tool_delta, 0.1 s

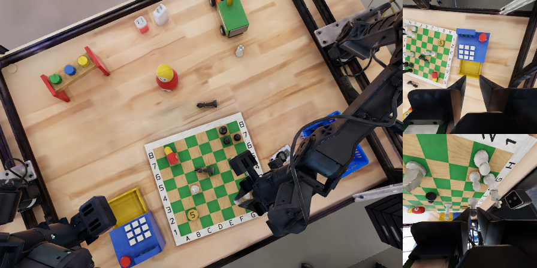R 91 627 -89, -53 76 -38, 52 -6 -85, 11. L -221 542 -133, 25 97 -5, -80 18 -57, 24. Camera 704, 0 99 11, 100 0 0

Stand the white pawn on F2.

R509500512502499494489 L500500500500500500499
